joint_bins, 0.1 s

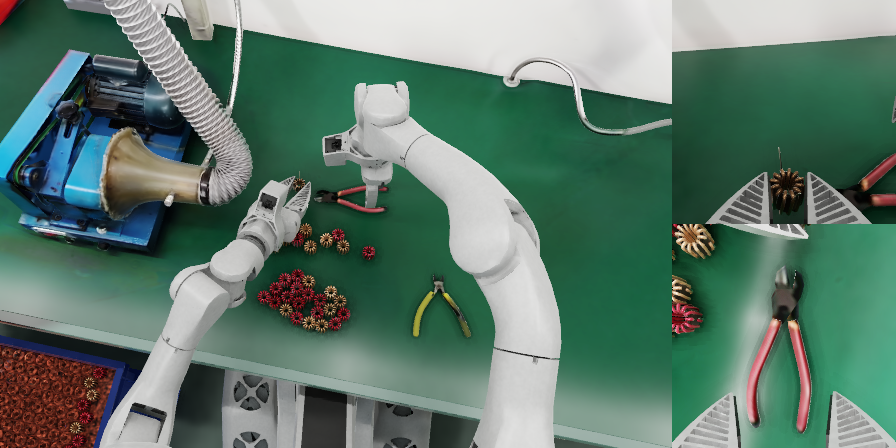R joints 35 -7 -131 -60 51 -32 62, 594 -77 63, 0 -1 -100, 100 7 0, 70. L joints 68 21 15 -129 -38 67 20, 593 72 57, 77 -29 -57, -35 -94 0, 26. Camera 58 -17 1287, 34 1 -94, 3 -100 1

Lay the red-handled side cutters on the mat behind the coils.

128 128 128 128 128 128 128 151 128 130 131 132 128 122 128 43
